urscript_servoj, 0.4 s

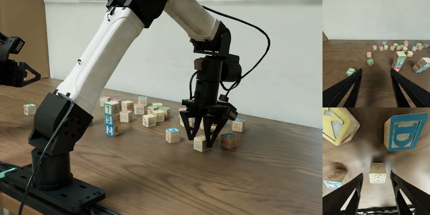R joints -8 131 99 -66 -1 7, 398 -305 29, -14 2 -99, -25 -97 2, 59. L joints -45 38 3 15 -43 -14, 248 169 153, 97 1 -25, 1 -100 0, 60. Camera -368 -766 341, 77 59 -25, 61 -79 1
servoj([-0.1406, 2.2796, 1.7267, -1.1499, -0.0097, 0.1211]) # right
rq_move(105) # right
servoj([-0.7819, 0.6605, 0.0532, 0.2574, -0.7513, -0.2476]) # left
rq_move(104) # left

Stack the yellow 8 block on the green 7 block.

servoj([-0.1583, 2.3966, 1.8788, -1.2615, -0.0289, 0.1015]) # right
rq_move(103) # right
